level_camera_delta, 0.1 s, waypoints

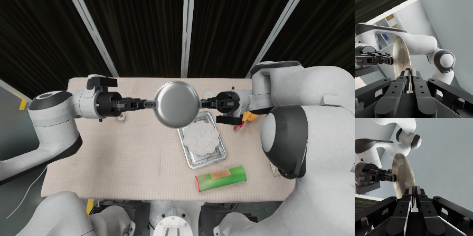R 80 515 260, -74 -57 -36, 67 -64 -36, 5. L -68 481 242, 97 -21 -10, -23 -84 -49, 4. Camera 893, 1 92 39, 100 -1 0

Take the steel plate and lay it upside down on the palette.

R494503497461496497495 L500495494463495495496
